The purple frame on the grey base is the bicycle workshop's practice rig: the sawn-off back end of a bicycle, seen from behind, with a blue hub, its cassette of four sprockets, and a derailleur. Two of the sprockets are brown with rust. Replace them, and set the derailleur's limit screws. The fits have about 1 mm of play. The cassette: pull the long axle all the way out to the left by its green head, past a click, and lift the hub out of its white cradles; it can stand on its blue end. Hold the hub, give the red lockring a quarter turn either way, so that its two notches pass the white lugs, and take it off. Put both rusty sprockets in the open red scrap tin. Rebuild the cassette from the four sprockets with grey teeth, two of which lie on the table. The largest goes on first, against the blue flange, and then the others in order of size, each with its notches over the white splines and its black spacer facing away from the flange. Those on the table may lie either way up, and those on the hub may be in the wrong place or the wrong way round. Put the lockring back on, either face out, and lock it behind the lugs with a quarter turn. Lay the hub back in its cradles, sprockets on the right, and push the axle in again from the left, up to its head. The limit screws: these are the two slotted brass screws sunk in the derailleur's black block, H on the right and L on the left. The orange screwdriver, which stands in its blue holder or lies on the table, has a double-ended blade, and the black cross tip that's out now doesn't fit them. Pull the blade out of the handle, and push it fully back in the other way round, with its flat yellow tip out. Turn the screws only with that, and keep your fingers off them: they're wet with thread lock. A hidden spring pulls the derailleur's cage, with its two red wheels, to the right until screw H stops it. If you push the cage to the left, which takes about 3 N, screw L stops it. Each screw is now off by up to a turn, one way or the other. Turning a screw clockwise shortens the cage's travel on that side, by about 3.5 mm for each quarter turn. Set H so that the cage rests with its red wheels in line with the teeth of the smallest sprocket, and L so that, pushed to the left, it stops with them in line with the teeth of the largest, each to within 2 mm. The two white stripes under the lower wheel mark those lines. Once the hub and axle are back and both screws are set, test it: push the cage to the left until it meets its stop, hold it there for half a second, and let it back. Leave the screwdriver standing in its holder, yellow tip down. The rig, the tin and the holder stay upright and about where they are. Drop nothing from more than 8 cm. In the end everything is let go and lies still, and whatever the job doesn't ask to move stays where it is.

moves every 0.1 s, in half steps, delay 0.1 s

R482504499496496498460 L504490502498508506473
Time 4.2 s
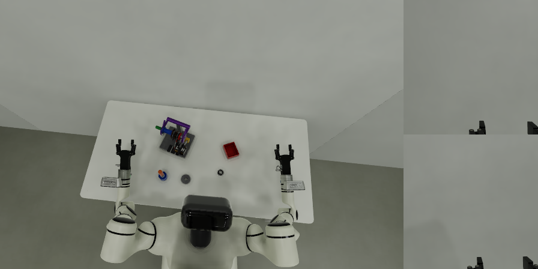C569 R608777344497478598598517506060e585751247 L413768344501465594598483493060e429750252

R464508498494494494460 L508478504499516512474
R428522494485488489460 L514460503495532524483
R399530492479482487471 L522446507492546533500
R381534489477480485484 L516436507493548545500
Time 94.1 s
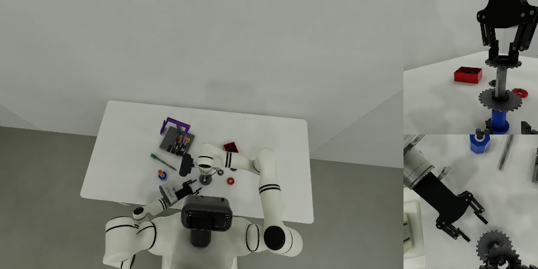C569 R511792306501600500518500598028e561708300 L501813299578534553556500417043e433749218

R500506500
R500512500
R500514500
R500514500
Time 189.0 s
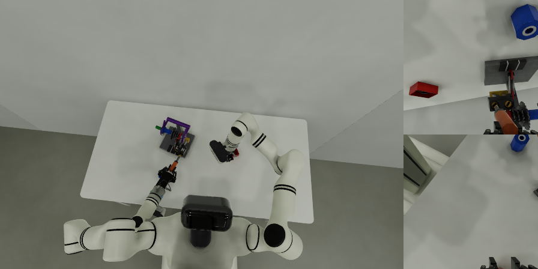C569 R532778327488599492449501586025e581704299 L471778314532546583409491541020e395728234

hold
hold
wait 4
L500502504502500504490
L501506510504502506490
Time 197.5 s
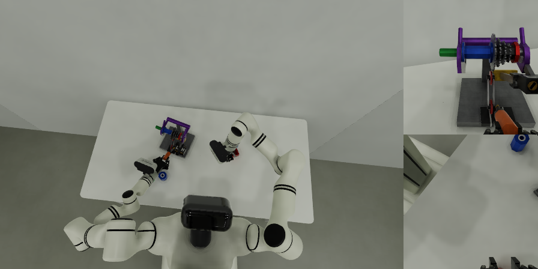C569 R532778327488599492449501586025e581704299 L458801333531558575593499463020e399733236

L490500505
L490500505
L490502503
L490502503
L492500502
L492500502
L490502503
L492502502
L492500502
L492500502
L498502500
L504502498
L520500491
L535500486
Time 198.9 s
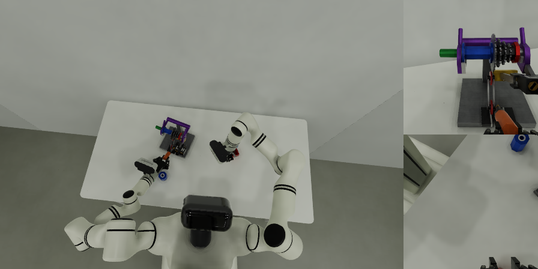C569 R532778327488599492449501586025e581704299 L459801333529558576593501463019e400734236

L541496476
L538492472
L520480459
L505468446500504498490
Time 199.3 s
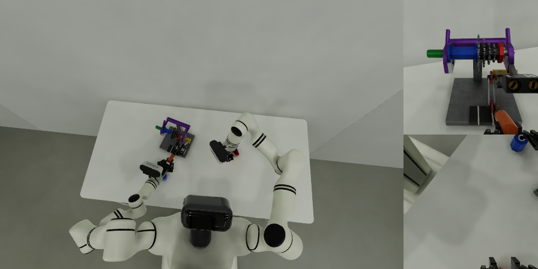C569 R532778327488599492449501586025e581704299 L464800328529558576593501464019e402735233

L484462437509516510490
L472458431517528519490
L464462434526544529490
L460466438532558536490
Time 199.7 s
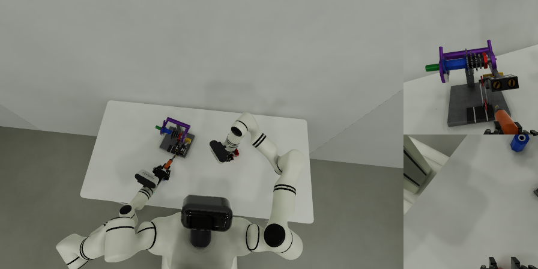C569 R532778327488599492449501586025e581704299 L460789316537551577583518448019e397725219

L465478448526568539490
L472486458518572537490
L479484481512578533490
L486484495506582532490
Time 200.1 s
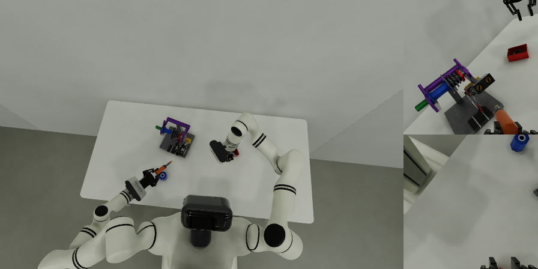C569 R532778327488599492449501586025e581704299 L452786309559553561540546421019e393715218

L486480509504582536490
L488480509502580538490
L496484508497572548490
L504486508495564556490
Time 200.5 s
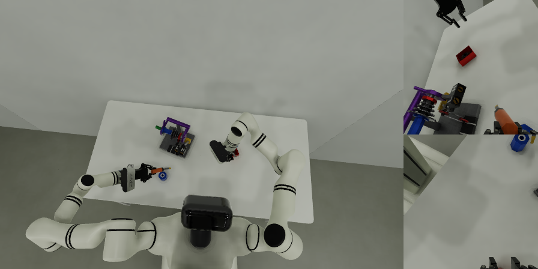C569 R532778327488599492449501586025e581704299 L448784311564572526481548414019e386702244

L511484509498560566490
L515486511498554574490
L517486515500554572490
L519486519502554568490e600478642
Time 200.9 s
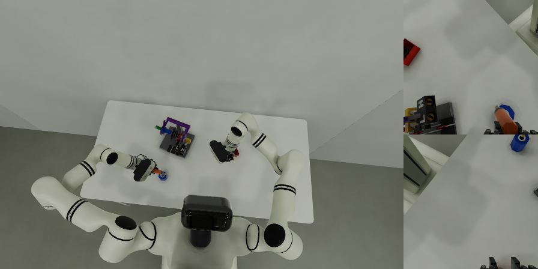C569 R532778327488599492449501586025e581704299 L449782312527596504434521428019e393688272

L519500509499540552490e592506607
L518514501498530536490
L506520494497514520490
L506516494498506506490
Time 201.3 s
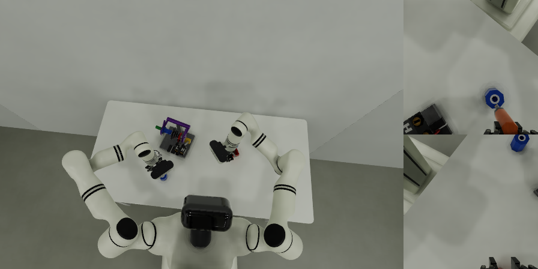C569 R532778327488599492449501586025e581704299 L452784314500600501418501443019e406687289

L496512494
L496506492
L496504492
L496504492
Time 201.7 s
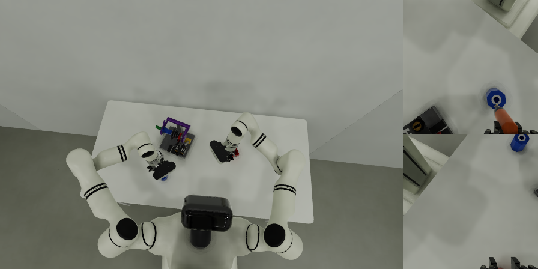C569 R532778327488599492449501586025e581704299 L452785314500600501418501443019e408688290

L496504492
L496504492
L498502494
L500500496
L500500496
hold
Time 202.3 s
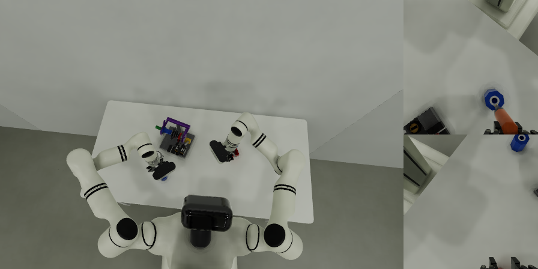C569 R532778327488599492449501586025e581704299 L452785313499600501417500444020e408688290

hold
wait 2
L504502498
L508504496502500502490
L510504497
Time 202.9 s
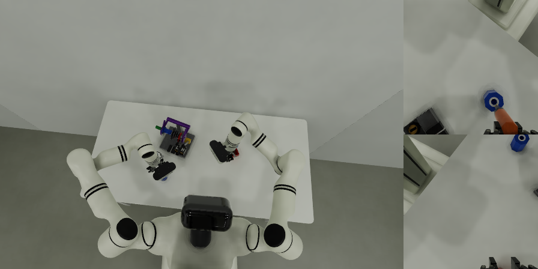C569 R532778327488599492449501586025e581704299 L452786312499600501418499443020e408689291

L506506500
L502510502
L502512500
L502514500
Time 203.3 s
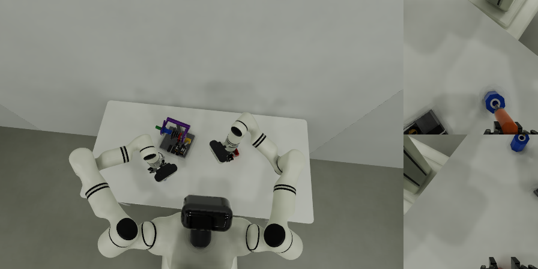C569 R532778327488599492449501586025e581704299 L453787312498600501417499444020e409690291

L500516500
L500514502
L500514502
L502514502
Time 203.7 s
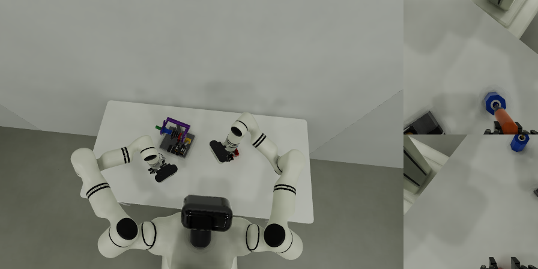C569 R532778327488599492449501586025e581704299 L453790312498600502417499444020e409691291

L502514500
L502514500
L500514500
L500514500
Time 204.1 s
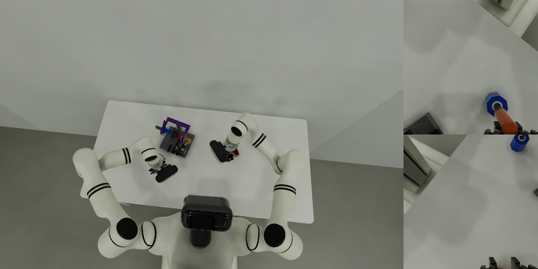C569 R532778327488599492449501586025e581704299 L453792312498600501417499444020e410693291

L500514500
L502514500
L502514500
L502514500
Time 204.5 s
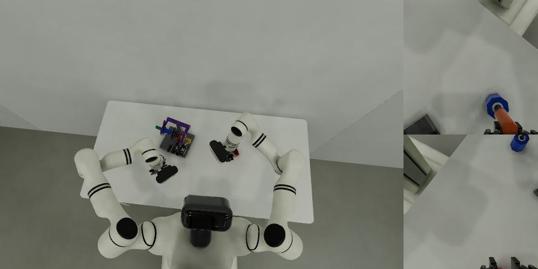C569 R532778327488599492449501586025e581704299 L453795312498600501417499444020e410695291

L500514500
L500510502
L500508502
L502508500
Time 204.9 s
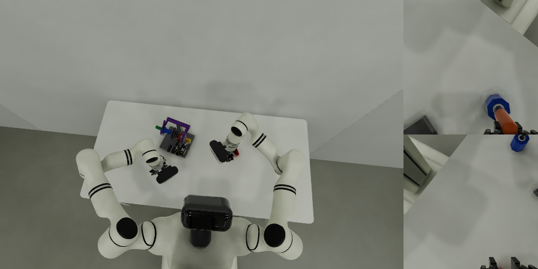C569 R532778327488599492449501586025e581704299 L453797312498600501417499444020e410696292

L502506500
hold
L500500500
hold
L500498500
hold
L500498500500500500515
L500498502500500500515
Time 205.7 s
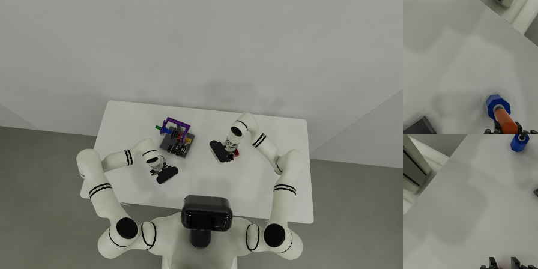C569 R532778327488599492449501586025e581704299 L453797312498600501417499444020e410696292

L500498502500500500513
hold
hold
hold
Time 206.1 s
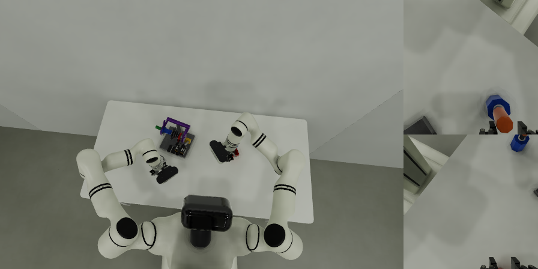C569 R532778327488599492449501586025e581704299 L453797312498600501417499444033e410696292

hold
L500492500
L500484500
L498464500
L494448498
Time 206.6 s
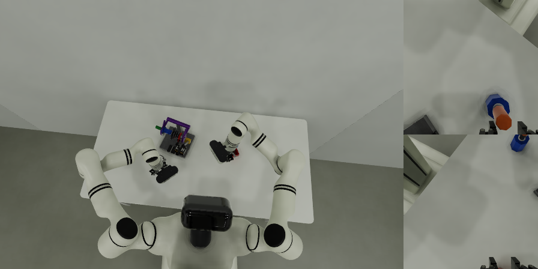C569 R532778327488599492449501586025e581704299 L453795312498600501417499444033e410694291

L478436497
L464430496
L450430495
L443432491
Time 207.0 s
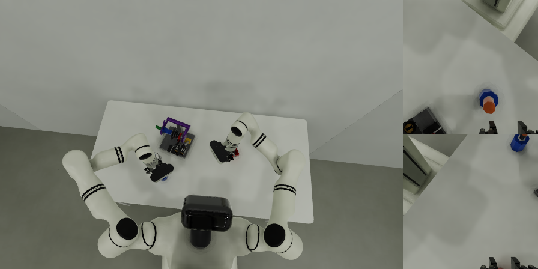C569 R532778327488599492449501586025e581704299 L448780311499600501417500445033e405685287

L451450491
L464468494e476484473
L484486495e487500487
L492500494
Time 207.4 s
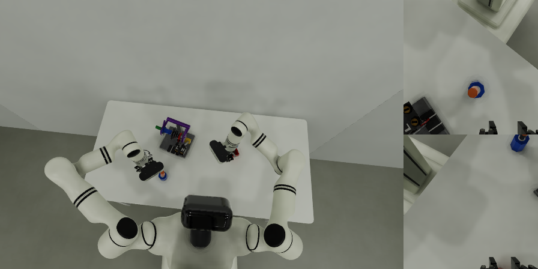C569 R532778327488599492449501586025e581704299 L441772310498600502417500444033e400679282

hold
hold
hold
hold
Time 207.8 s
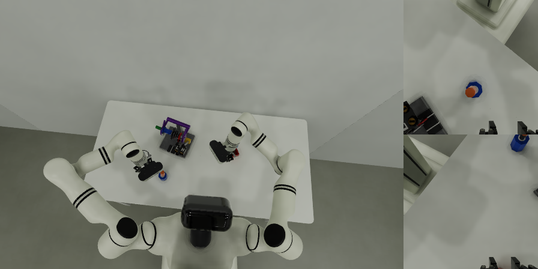C569 R532778327488599492449501586025e581704299 L440772310498600501417499444033e399679281

hold
hold
hold
hold
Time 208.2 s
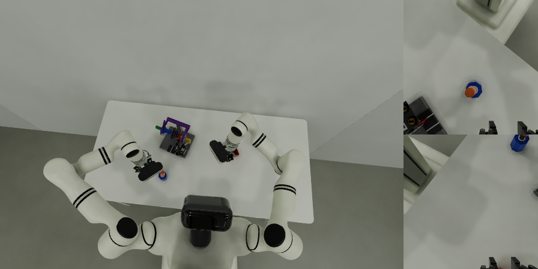C569 R532778327488599492449501586025e581704299 L440772310498600501417499444033e399679281

hold
hold
hold
hold
